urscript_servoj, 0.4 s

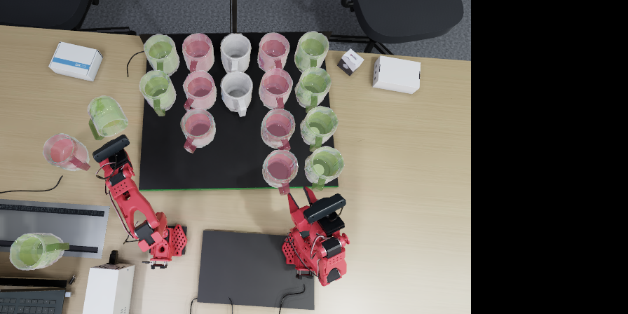R joints -28 -83 29 92 -89, 109 -141 189, 71 37 -60, -46 89 1, 36. L joints -37 -24 36 26 92, 209 355 124, 63 48 -61, 60 -80 0, 35. Camera 2 0 919, 25 1 -97, 6 -100 0
servoj([-0.4948, -1.4535, 0.4984, 1.6001, -1.5486]) # right
rq_move(175) # right
servoj([-0.6403, -0.4196, 0.6298, 0.4494, 1.6064]) # left
rq_move(178) # left

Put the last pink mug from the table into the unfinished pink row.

servoj([-0.8257, -0.3010, 0.5168, 0.4767, 1.6008]) # left
rq_move(175) # left
